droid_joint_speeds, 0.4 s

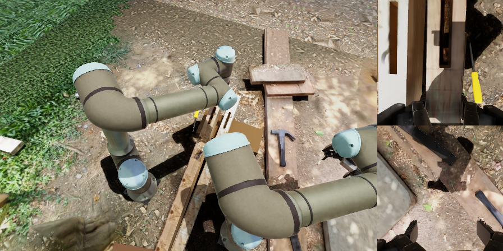R joints 39 -101 108 -98 -90 -26, 360 -484 267, 0 0 -100, 41 91 0, 87. L joints 55 -85 102 -109 -89 -39, 507 65 216, 4 0 -100, -9 100 -1, 46. Camera -155 -88 1074, 47 23 -85, 43 -90 0

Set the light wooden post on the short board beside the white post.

[0.00, 0.00, 0.00, 0.00, 0.00, 0.00, 0.00, 0.05, 0.06, 0.06, -0.22, -0.20, 0.13, 0.93]
